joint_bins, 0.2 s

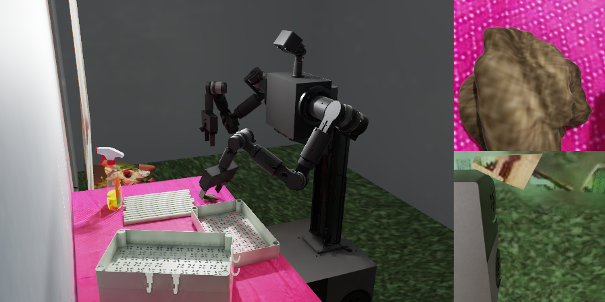R joints 135 -66 62 115 57 -135 -126, 293 -411 83, 0 1 -100, 0 -100 -1, 86. L joints -118 -92 136 -98 -27 88 11, 459 112 36, 21 -45 -87, -91 -42 0, 86. Camera 943 1682 825, -32 -88 -34, -94 34 0

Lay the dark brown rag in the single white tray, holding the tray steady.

128 128 128 128 128 128 128 255 130 128 128 131 129 124 130 255
